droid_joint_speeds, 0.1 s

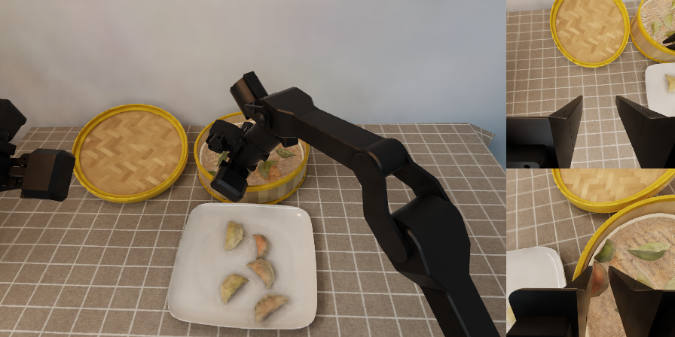R joints 32 142 130 -51 -24 -36, 459 66 60, 14 56 -82, 96 -28 -2, 19. L joints 7 77 85 -69 6 12, 309 317 212, 50 -6 -87, -11 -99 0, 41. Camera 10 -8 545, 69 2 -72, 0 -100 -3

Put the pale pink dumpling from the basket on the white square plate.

[-0.06, 0.01, 0.03, 0.05, 0.00, 0.00, 0.77, 0.00, 0.00, 0.00, 0.00, 0.00, 0.00, 0.53]
